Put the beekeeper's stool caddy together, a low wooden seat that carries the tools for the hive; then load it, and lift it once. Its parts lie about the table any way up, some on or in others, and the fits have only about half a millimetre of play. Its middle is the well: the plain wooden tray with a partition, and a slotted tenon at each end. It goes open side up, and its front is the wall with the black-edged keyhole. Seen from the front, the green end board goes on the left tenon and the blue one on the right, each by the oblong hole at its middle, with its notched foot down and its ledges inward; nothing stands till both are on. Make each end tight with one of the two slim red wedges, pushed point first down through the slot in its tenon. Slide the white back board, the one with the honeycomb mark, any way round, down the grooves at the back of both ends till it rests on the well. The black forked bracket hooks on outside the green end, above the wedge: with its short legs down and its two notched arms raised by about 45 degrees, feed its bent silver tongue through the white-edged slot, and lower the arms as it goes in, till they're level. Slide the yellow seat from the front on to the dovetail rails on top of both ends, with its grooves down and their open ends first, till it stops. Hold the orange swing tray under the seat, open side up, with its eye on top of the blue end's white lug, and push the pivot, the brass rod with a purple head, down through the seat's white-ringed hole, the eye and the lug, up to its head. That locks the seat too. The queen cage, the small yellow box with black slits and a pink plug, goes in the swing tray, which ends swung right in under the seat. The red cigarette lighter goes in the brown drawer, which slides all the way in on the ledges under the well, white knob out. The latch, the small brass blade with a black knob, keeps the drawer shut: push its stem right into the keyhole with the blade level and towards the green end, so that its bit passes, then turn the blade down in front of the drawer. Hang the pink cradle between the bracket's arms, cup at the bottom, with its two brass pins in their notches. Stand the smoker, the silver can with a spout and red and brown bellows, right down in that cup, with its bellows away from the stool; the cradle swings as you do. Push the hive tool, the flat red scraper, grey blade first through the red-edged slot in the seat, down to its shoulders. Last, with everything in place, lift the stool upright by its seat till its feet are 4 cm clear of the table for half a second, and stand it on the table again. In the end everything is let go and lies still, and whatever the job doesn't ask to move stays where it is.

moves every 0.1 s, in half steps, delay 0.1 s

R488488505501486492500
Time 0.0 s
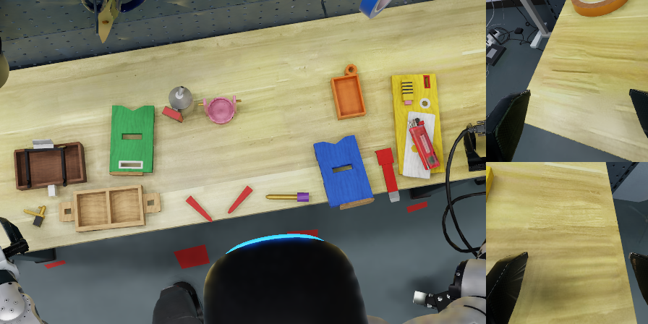C581 R600746308509564576597477508082e575691244 L406741265446552566584530545082e458698205

R475476510501470486500
R463470513501460480500
R463468515504458478500
R459472513504458478500
R461472511504458478500
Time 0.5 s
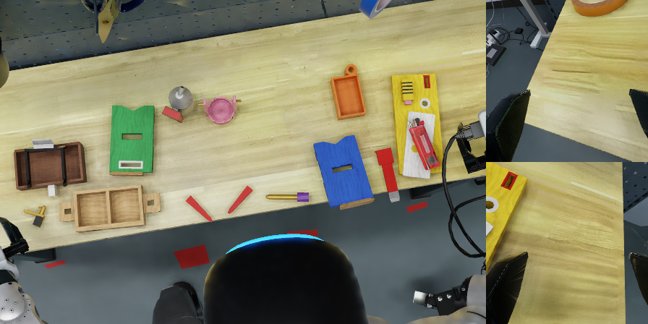C581 R594741310498563578589466529082e576691240 L406741265446552566584530545082e458698205

R459476509502458478500
R459478507502458478500
R458480503502458478500
R460482499502458478500
R460482499500460478500
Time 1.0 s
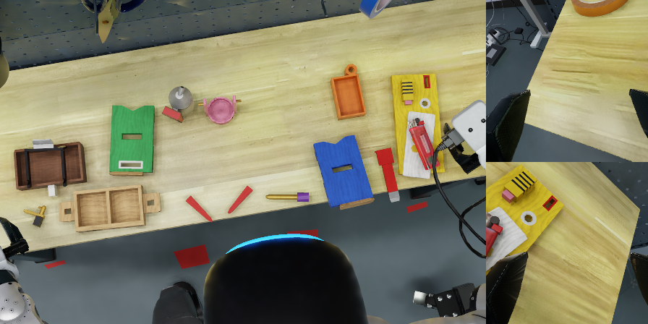C581 R584737311482564575566452557082e579689238 L406741265446552566584530545082e458698205

R460484497500460476500
R460486495500460476500
R460488493500460476500
R462490493500460478500
R463490491500460478500
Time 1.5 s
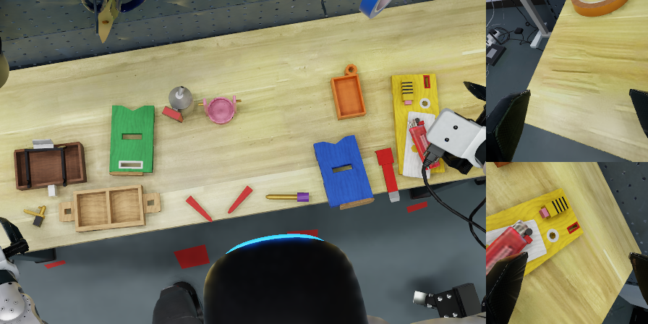C581 R576735309472568568540443572082e582687238 L406741265446552566584530545082e458698205

R465492489500460476500
R463490489502460476500
R465492489502462476500
R465492489502462476500
R467494488500462476500
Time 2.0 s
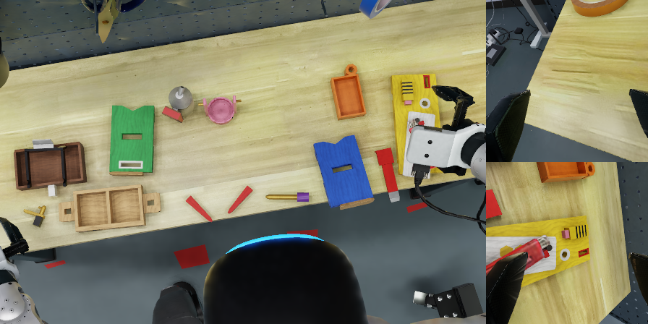C581 R567734305465574558505440580082e584684239 L406741265446552566584530545082e458698205

R467494486500462476500
R469496486502462476500
R469498486502462474500
R471500484502462474500
R473500484502462474500
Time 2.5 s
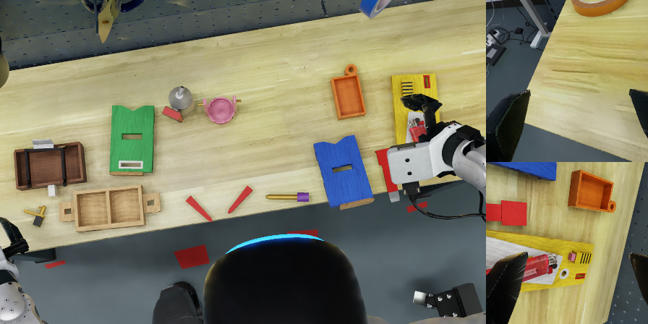C581 R560735301464581546470443577082e585682240 L406741265446552566584530545082e458698205

R475500484502462474500
R475500484502462474500
R475502482502462474500
R477504480504464474500
R479504480504464474500
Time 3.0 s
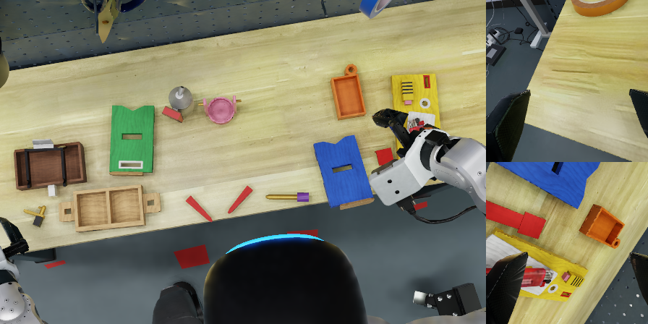C581 R554736295468588535439452563082e585680242 L406741265446552566584530545082e458698205

R481504483504464474500
R481504485504462474500
R481506483506462474500
R483506481506462472500
R483506481506462472500
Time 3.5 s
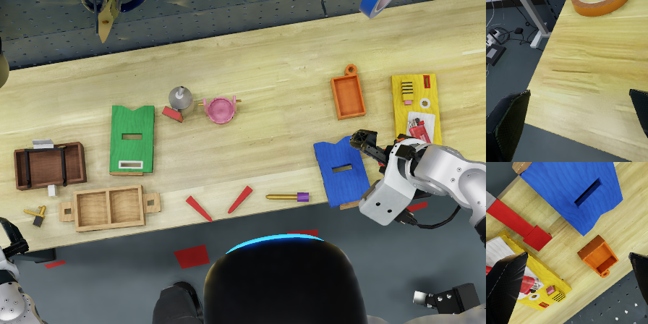C581 R550738289477593528413467537082e584680245 L406741265446552566584530545082e458698205

R481508483506462474500
R481510481508462474500
R481510481508462476500
R481510483508462476500
R481510485508464478500
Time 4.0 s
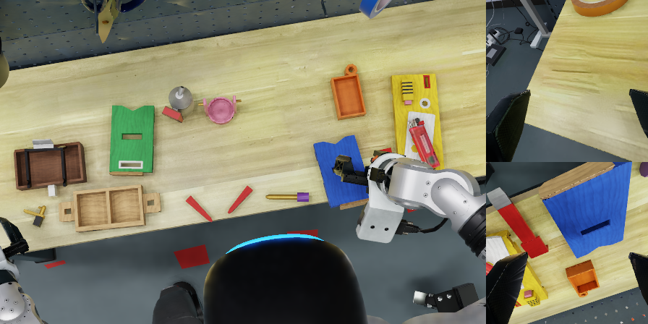C581 R547740284486596526402483511082e583680246 L406741265446552566584530545082e458698205

R483510485507470480500
R487508489507476484500
R486506493507478488500
R488506495507480490500
R488506495507482490500
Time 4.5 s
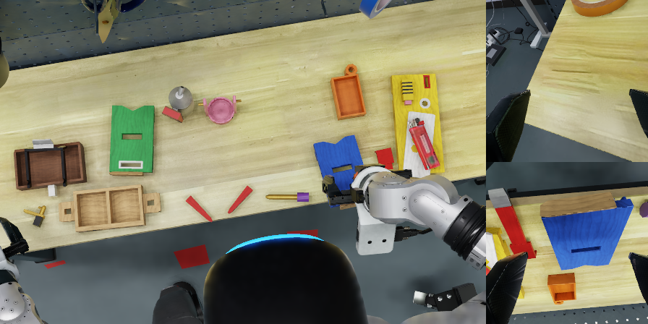C581 R545743281493596527401495489082e581682248 L406741265446552566584530545082e458698205

R486506495507482490500
R488502499506486494500
R492500501504494498500
R496498506
R496498506
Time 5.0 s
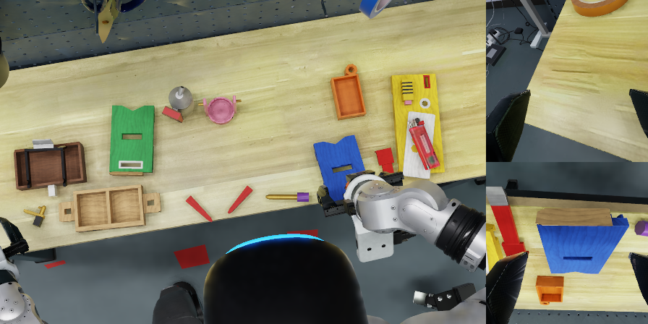C581 R544744279495596529402501478082e580683248 L406741265446552566584530545082e458698205

R496498506
R496498506
R498498506
R500498506
R500498504
hold
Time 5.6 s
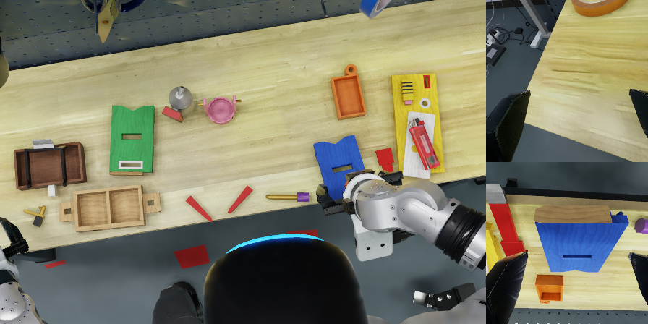C581 R544744280495595530402501479082e580683248 L406741265446552566584530545082e458698205

hold
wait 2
R498504502
R498510504
R498514506
R498518506502500498500
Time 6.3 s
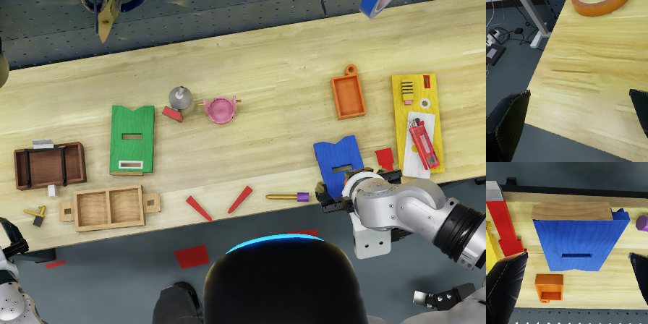C581 R543745281495595530402501479082e580684248 L406741265446552566584530545082e458698205

R498518506
R498518506
R500512504
R500512502
R500514502
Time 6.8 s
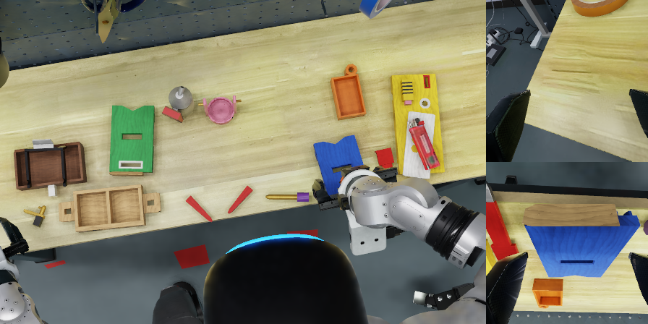C581 R543748282495595531402502480082e578685249 L406741265446552566584530545082e458698205

R498516504
R498518504
R500514502
R502508500
hold
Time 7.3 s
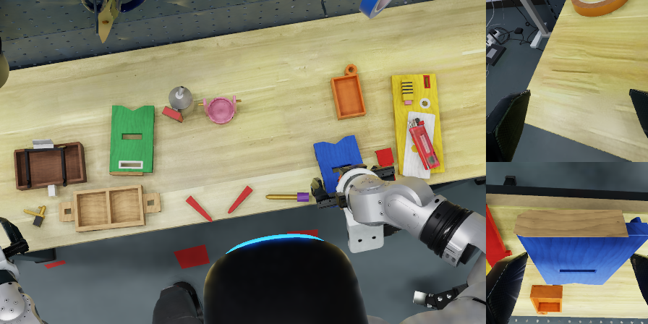C581 R543751283495595531402502480082e576686249 L406741265446552566584530545082e458698205

R498502498500500500460
R500502498500500500460
R500502498500500500460
R500502498500500500460
R500502498500500500460
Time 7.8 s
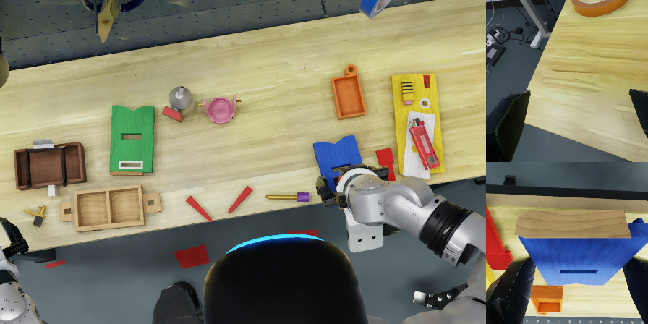C581 R543751283495595532402502480066e576686249 L406741265446552566584530545082e458698205

R500502498500500500460
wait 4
L512502503492514501500
L524504506484528501500
L533504508480540503500
L537504511478542502500
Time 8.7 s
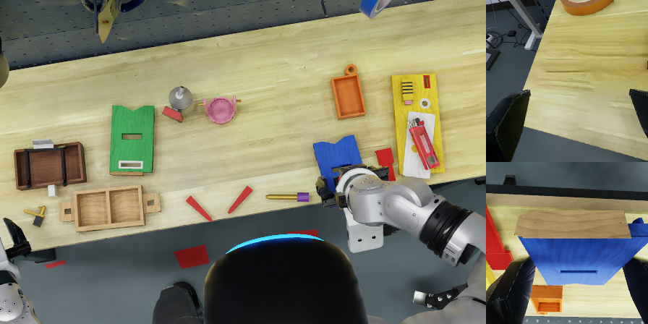C581 R543751283495595532402502480066e576686249 L408741265452555569588532535082e457697204

L537504511478542502500
L537504511478542502500
L536508507478540502500
L536508507478540502500
L536506507478542502500
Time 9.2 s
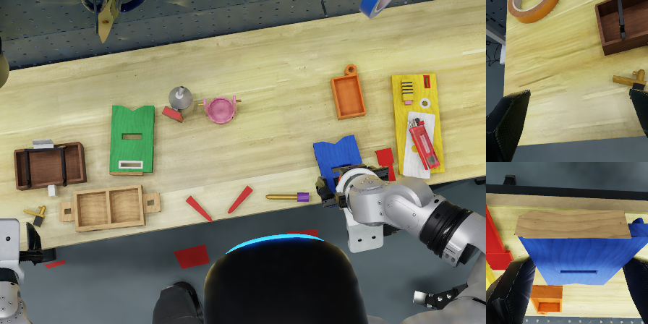C581 R543751283495595532402502480066e576686249 L416742266473566570593537501082e452692202

L536504507478542502500
L536506505478542504500
L534506504478540504500
L534506504478540502500
L534504506478542502500
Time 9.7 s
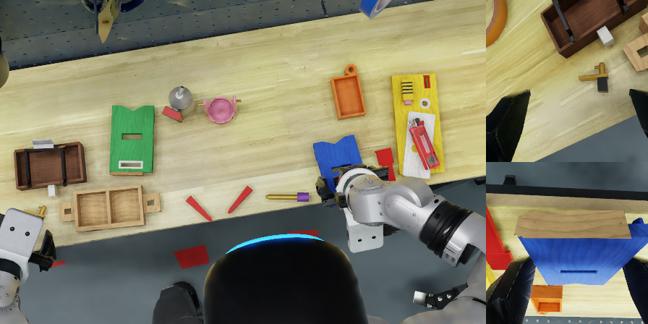C581 R543751283495595532402502480066e576686249 L423743266495578562586535463082e446688204

L534504506478542502500
L532506504478540502500
L530508502478540502500
L528508502478540504500
L528506502478540504500
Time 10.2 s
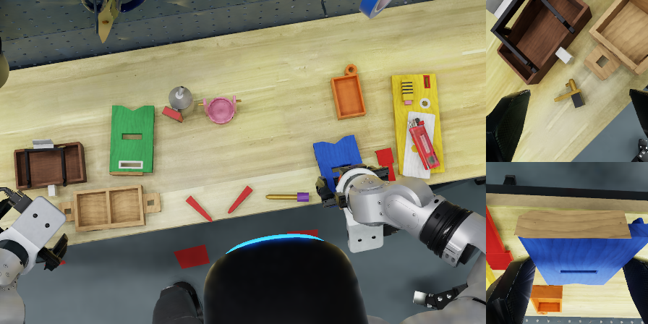C581 R543751283495595532402502480066e576686249 L430744268511586550571528436082e442685209

L528506502478540504500
L528506502478540504500
L526508500476540504500
L526506500476540504500
L524506500476540504500
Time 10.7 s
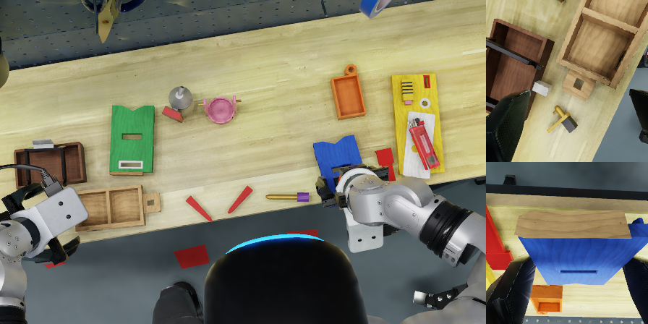C581 R543751283495595532402502480066e576686249 L437744270523593528544516412082e440684217

L512506497484526503500
L510506497486522503500
L510502499488522503500
L514500505488524503500
L508502501492514501500
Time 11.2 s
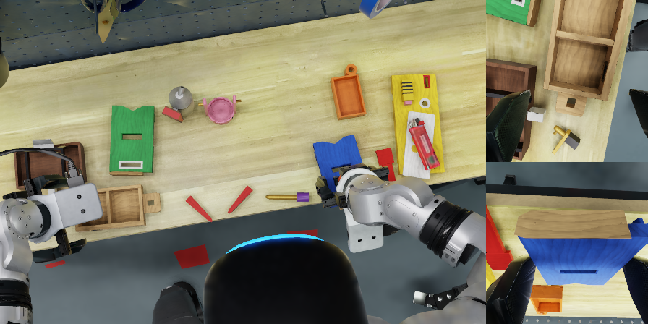C581 R543751283495595532402502480066e576686249 L441745270526596514526507404082e440684224

L508502501492514501500
L510500505492516501500
L512500507490520503500
L512502505490518503500
L506502502492512501500
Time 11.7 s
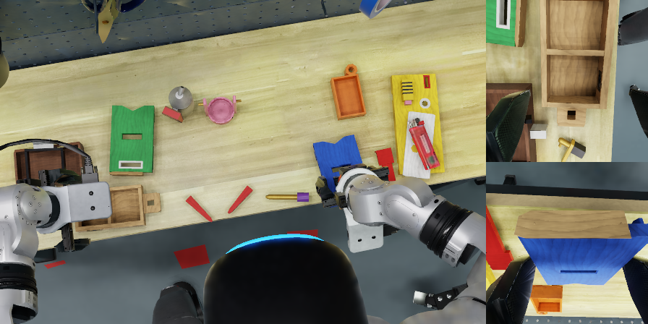C581 R543751283495595532402502480066e576686249 L444745270526596503513500401082e440684228

hold
L498498504
L498496506
L497496508
L498496506
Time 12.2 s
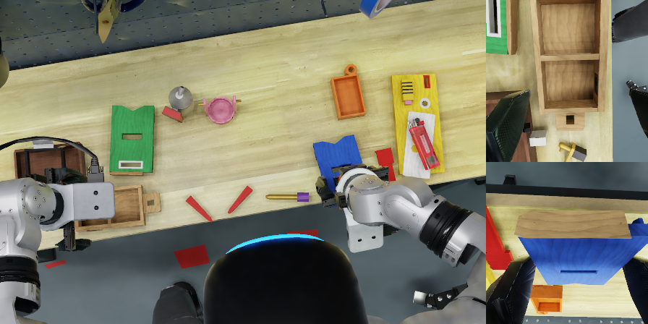C581 R543751283495595532402502480066e576686249 L444745270526597499508497400082e441684230

L498498506
hold
hold
hold
hold
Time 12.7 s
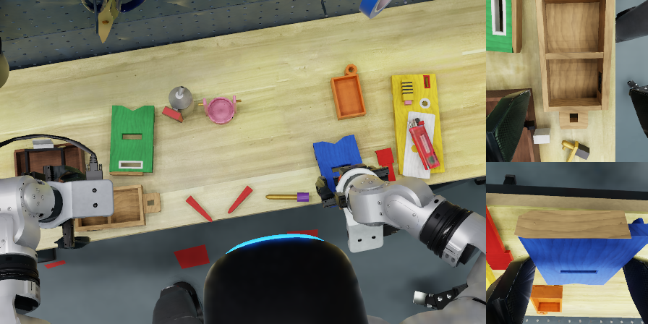C581 R543751283495595532402502480066e576686249 L444745271526597500509497400082e441684230

L502504502
L504510504502498500500
L504514504
L504516504502496502500
L504518504
L504516506
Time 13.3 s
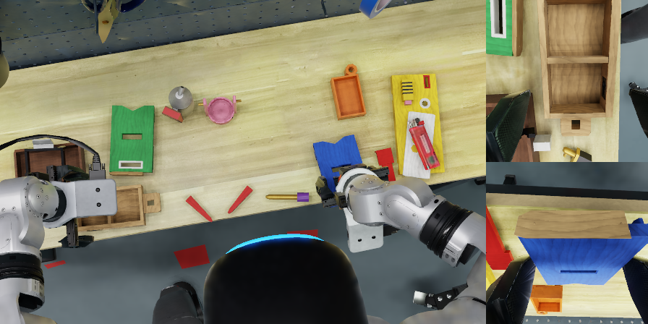C581 R543751283495595532402502480066e576686249 L445747271526597501510498401082e442685231

L502518504
L502518500
L504518500
L504518500
L504512500
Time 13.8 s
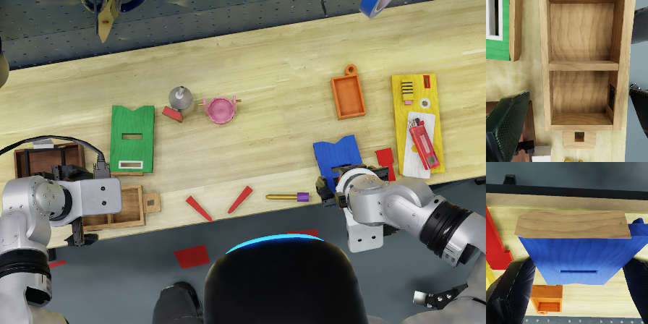C581 R543751283495595532402502480066e576686249 L446751272525597501511498401082e443687232

L500508498
hold
L500502498500500500460
L500502500500500500460
L500502500500500500460
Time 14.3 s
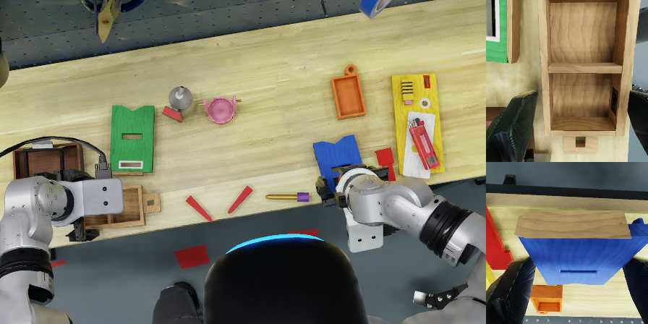C581 R543751283495595532402502480066e576686249 L446752272525597501511498401066e444687233

L500502500500500500460
L500502500500500500460
L500502500500500500460
hold
hold
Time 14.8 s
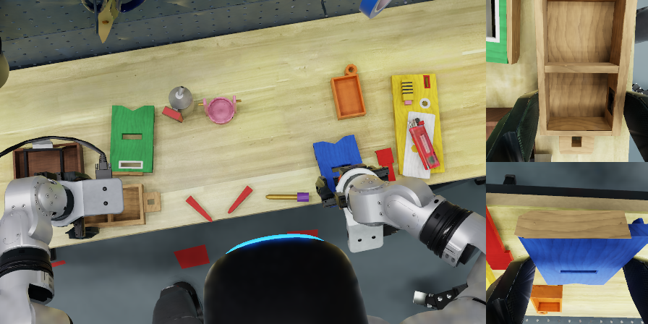C581 R543751283495595532402502480066e576686249 L446752272525597501510498401062e444687233

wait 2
R496480498498502502490
R492458499496506506490
R480454499487516515490
R470462502480524523490
R462472503476530528490
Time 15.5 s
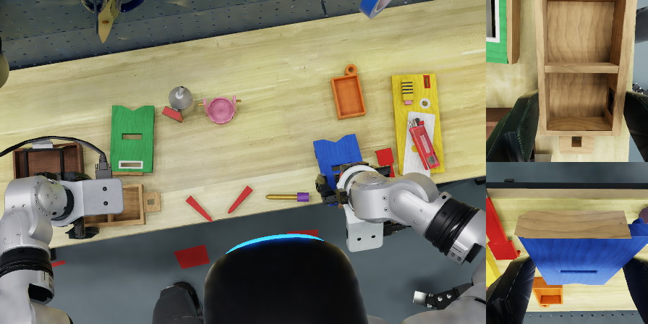C581 R541746283493596528401497485066e577685250 L446752272525597501510498401062e444687233

R462476501476532528490
R464478501476532528490
R464478503476532528490
R462478505476532530490
R462476505476532530490
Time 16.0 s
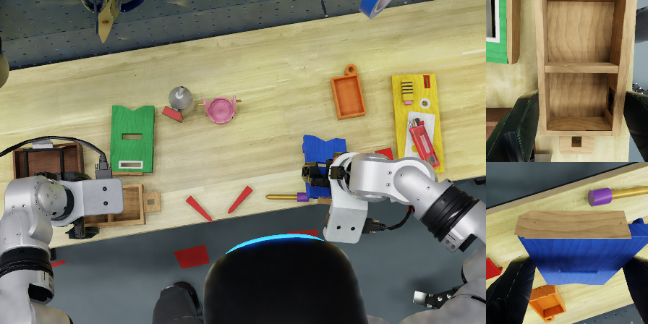C581 R534742283480597515403479510066e575686251 L446752272525597501510498401062e444687233

R462476505476532528490
R462474505476532528490
R460474505476532530490
R461474507476532530490
R462474505476532530490
